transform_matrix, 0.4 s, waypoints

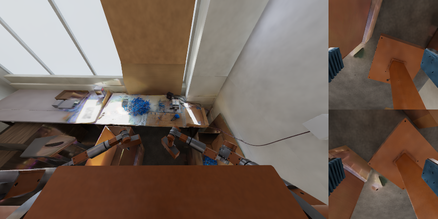R 313 -41 144, 1 -1 -100, -77 -64 0, 88. L 359 277 143, 0 0 -100, 30 -95 0, 88. Base. Camera 60 0 985, 66 0 -75, 0 -100 -1
right matrix: 0.639 -0.769 0.005 0.313 -0.769 -0.639 -0.006 -0.041 0.008 0.000 -1.000 0.144; gripper: 0.088
left matrix: 0.953 0.304 0.001 0.359 0.304 -0.953 0.000 0.277 0.001 0.000 -1.000 0.143; gripper: 0.088
base: 0.000 0.000 0.000

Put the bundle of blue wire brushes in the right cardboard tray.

right matrix: 0.640 -0.768 0.007 0.313 -0.768 -0.640 -0.005 -0.041 0.008 -0.002 -1.000 0.145
left matrix: 0.953 0.304 0.001 0.359 0.304 -0.953 0.000 0.276 0.001 0.001 -1.000 0.143
base: 0.019 -0.003 -0.001
